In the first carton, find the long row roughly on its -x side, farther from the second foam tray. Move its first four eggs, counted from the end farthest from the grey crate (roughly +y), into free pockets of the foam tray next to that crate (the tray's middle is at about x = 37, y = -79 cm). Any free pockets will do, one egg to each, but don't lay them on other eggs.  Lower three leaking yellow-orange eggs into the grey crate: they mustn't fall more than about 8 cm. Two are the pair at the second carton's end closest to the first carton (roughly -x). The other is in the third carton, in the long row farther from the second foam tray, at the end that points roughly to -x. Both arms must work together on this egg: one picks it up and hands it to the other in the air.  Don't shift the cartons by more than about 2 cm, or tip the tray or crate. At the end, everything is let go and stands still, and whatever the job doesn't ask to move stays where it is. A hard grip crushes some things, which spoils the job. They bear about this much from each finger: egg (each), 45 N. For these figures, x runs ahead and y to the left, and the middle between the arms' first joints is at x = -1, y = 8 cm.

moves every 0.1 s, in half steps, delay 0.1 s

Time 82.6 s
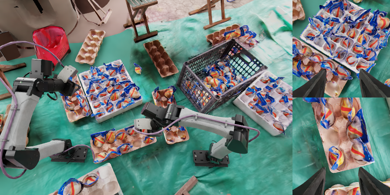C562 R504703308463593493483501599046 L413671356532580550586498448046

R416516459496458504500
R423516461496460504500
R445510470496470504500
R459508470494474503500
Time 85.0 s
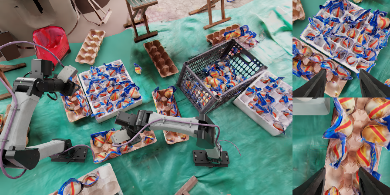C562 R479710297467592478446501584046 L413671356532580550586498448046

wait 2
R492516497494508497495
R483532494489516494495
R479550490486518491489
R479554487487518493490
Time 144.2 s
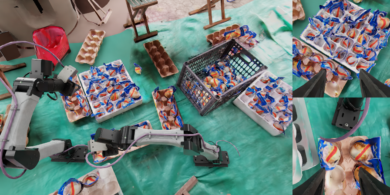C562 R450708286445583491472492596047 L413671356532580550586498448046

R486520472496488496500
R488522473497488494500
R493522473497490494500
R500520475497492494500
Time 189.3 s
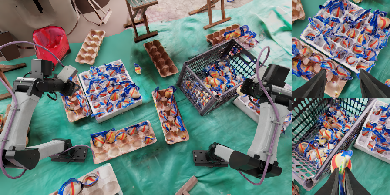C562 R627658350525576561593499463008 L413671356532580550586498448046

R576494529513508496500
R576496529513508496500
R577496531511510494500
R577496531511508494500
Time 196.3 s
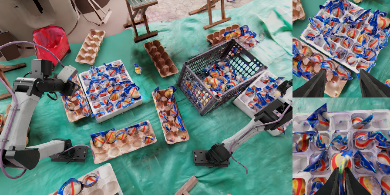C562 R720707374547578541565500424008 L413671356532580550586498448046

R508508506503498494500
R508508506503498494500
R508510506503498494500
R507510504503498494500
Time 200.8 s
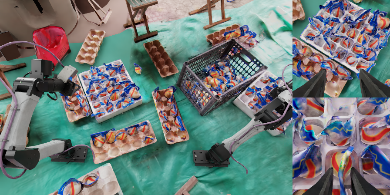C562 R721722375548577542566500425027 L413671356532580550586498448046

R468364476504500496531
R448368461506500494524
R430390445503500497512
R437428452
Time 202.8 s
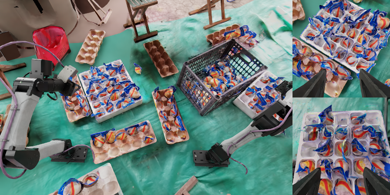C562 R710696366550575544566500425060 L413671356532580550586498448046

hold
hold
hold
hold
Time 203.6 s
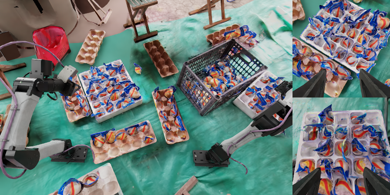C562 R710696366550575544566500425060 L413671356532580550586498448046

done
